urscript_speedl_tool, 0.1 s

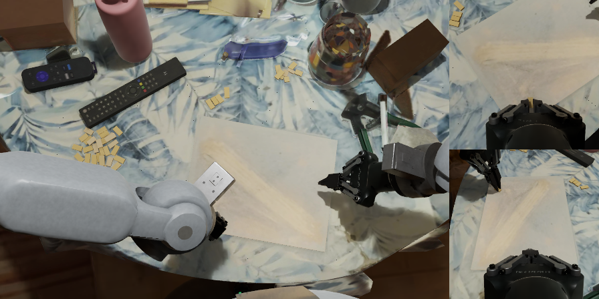R 176 973 204, -57 82 9, 16 0 99, 0. L -23 1005 153, 15 97 16, 73 0 -69, 8. Camera 1018, 0 96 27, 100 0 0

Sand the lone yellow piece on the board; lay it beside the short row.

speedl(in_tool([0.000, 0.000, 0.000, 0.00, 0.00, 0.00]), a=5) # right
rq_move(255) # right
speedl(in_tool([0.000, 0.000, 0.000, 0.00, 0.00, 0.00]), a=5) # left
rq_move(255) # left
